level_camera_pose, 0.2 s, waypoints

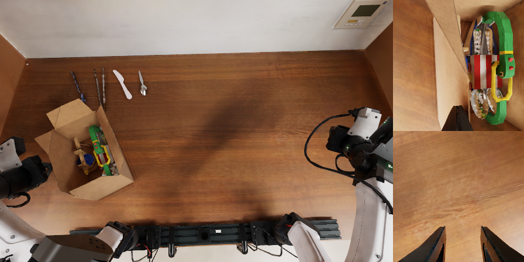R 426 587 228, 20 71 67, 96 1 -29, 30. L -407 582 119, 7 88 47, 86 -29 42, 0. Camera 793, 0 93 36, 100 0 0
R606647307520571567596501471030 L398646280507588547586471542000

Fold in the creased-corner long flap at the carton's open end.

L406651282512588546582465545000
